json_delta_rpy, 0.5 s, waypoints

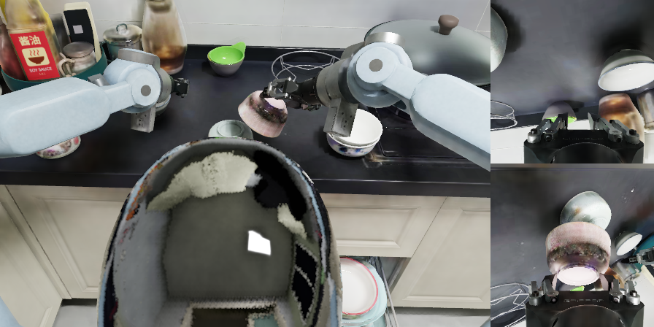R 619 -67 149, 64 48 -60, -21 86 46, 65. L 731 158 111, 85 -12 -51, 19 98 8, 31. Camera -93 -10 631, 73 0 -69, 3 -100 2

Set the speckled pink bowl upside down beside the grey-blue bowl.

{"right": {"position": {"x": -1.0, "y": -24.5, "z": -55.4}, "rotation": {"roll": -25.5, "pitch": -3.5, "yaw": 3.9}, "grip": 0.24}, "left": {"position": {"x": 32.1, "y": 22.9, "z": -38.5}, "rotation": {"roll": 22.0, "pitch": -3.1, "yaw": 2.6}}}
